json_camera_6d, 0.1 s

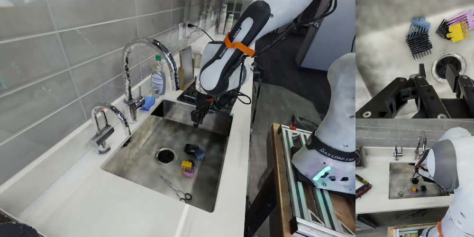R 92 21 778, -12 79 60, -59 43 -69, 35. Camera 688, 5 -80 -60
{"arm": {"position": [0.092, 0.021, 0.778], "rotation": [0.800, 0.432, -0.416, -0.588, 0.429, -0.686], "gripper": 0.035}}

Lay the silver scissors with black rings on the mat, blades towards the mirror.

{"arm": {"position": [0.091, 0.053, 0.754], "rotation": [0.776, 0.424, -0.467, -0.625, 0.416, -0.661], "gripper": 0.041}}
